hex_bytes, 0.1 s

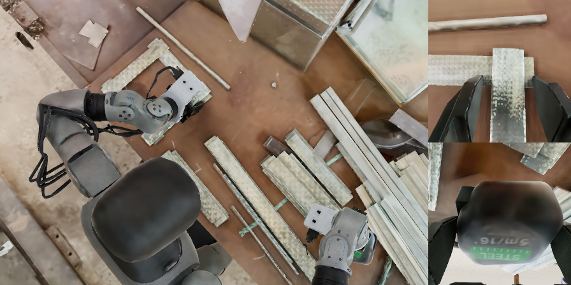R 282 1002 -37, 27 95 -18, 51 2 86, 74. L -44 1072 290, 50 74 46, 67 1 -74, 44. Camera 1090, 0 99 17, 100 0 0

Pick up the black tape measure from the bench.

86D8517A07857E1689537800800800800800800777
